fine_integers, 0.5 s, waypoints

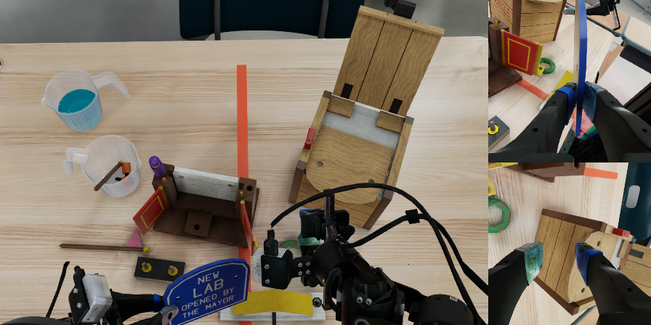R 231 -86 171, 68 23 -70, 71 4 71, 27. L 117 94 178, 37 -91 -21, -85 -42 31, 5. Camera 1 2 865, 43 0 -90, 0 -100 0
23116,-8556,17056,16919,19480,9457,2734,11655,9362,17779,17661,-8083,11405,497

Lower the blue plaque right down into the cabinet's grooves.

24075,-3614,27560,19270,24082,7270,2846,20166,5124,19809,13714,-12702,14317,0
